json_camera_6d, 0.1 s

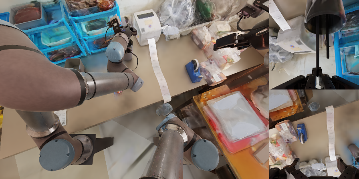R 341 -158 414, -3 -11 99, -100 3 -2, 87. L -38 -388 679, 17 -76 63, -99 -16 7, 7. Camera 746, 0 -38 -93
{"right": {"position": [0.341, -0.158, 0.414], "rotation": [0.030, 0.993, 0.112, -0.999, 0.033, -0.022], "gripper": 0.087}, "left": {"position": [-0.038, -0.388, 0.679], "rotation": [-0.045, 0.631, 0.775, -0.985, -0.156, 0.070], "gripper": 0.007}}

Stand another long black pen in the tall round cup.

{"right": {"position": [0.341, -0.158, 0.414], "rotation": [0.030, 0.993, 0.112, -0.999, 0.033, -0.022], "gripper": 0.088}, "left": {"position": [-0.038, -0.375, 0.706], "rotation": [-0.053, 0.634, 0.771, -0.985, -0.159, 0.063], "gripper": 0.022}}
